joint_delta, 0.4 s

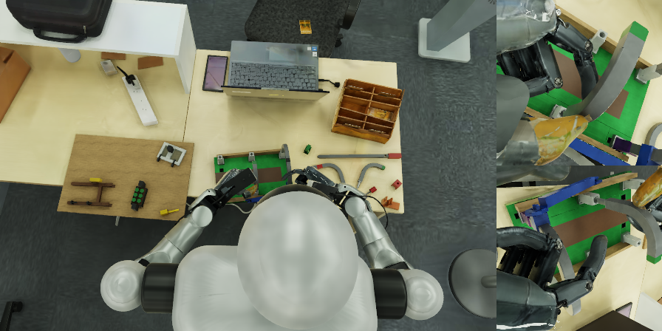R joints -15 -16 24 -91 16 29 -12, 302 -70 178, -27 89 -37, 91 37 21, 54, tips 25 100 130, 18 160 138, 2 107 74, -19 110 78, -39 109 74. L joints -13 10 -38 -96 -9 -1 21, 328 30 149, -7 -88 -47, -93 -11 34, 12, tips 56 -117 110, 55 -137 127, 28 -105 67, 7 -114 72, -12 -119 68. Camera -21 46 1323, 33 1 -94, 3 -100 0

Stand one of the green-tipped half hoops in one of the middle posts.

R500500500500500500500505t500500500i500499500 L500498499517499504486488t500500500
